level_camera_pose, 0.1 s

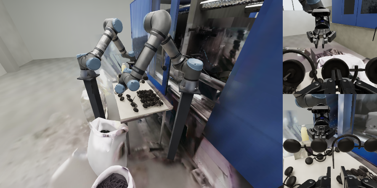R -113 470 985, 15 26 95, 99 1 -16, 22. L -136 474 1152, -15 25 -96, -99 0 15, 7. Camera 745, 0 53 85, 100 0 0
R472617496515526595599501484022 L466619538485525404401500515007

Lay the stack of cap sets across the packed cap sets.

R472618497515526595599500484022 L466619538485524404401500515000
